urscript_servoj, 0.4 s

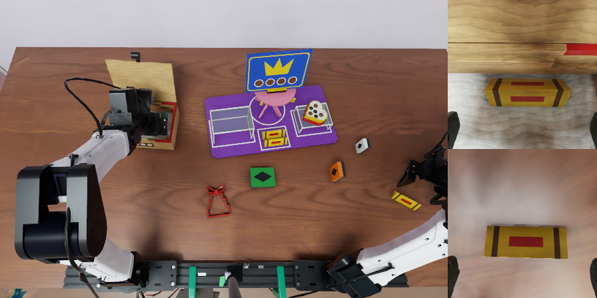R joints -48 125 91 -72 4 -18, 218 -519 51, -22 14 -96, -51 -86 -1, 94. L joints 1 104 55 -4 4 5, 438 255 69, 61 -5 -79, -8 -100 0, 93. Camera 67 36 793, 35 -1 -94, 0 -100 1
servoj([-0.8428, 2.1850, 1.5968, -1.2486, 0.0707, -0.3114]) # right
rq_move(3) # right
servoj([0.0196, 1.8150, 0.9659, -0.0645, 0.0728, 0.0890]) # left
rq_move(5) # left

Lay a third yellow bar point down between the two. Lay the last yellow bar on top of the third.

servoj([-0.8485, 2.2015, 1.5830, -1.2161, 0.0683, -0.3021]) # right
rq_move(1) # right
servoj([0.0179, 1.8515, 0.9772, -0.0317, 0.0712, 0.0882]) # left
rq_move(2) # left
